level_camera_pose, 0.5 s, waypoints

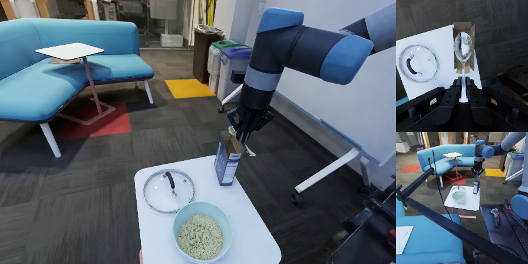R 162 310 432, 0 100 3, 99 -1 13, 7. Camera 543, 6 59 81, 99 -11 0
R541578358500600503599499513007

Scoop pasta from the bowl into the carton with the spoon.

R540578359502600491599499513000
